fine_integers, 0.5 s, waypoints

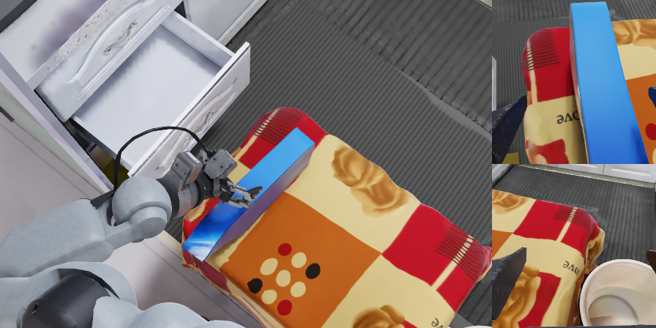R 307 -326 230, 79 23 -56, 28 -96 0, 100. L 364 247 189, 67 -17 -72, -14 -98 11, 100. Camera 99 31 1272, 25 20 -95, 63 -78 0
30750,-32595,22955,-26367,-3774,-13962,10040,36410,24729,18864,27802,-1337,10970,9950

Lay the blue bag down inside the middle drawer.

30750,-32595,22955,-26367,-3774,-13962,10040,36513,21881,18466,28444,-1849,10856,10002
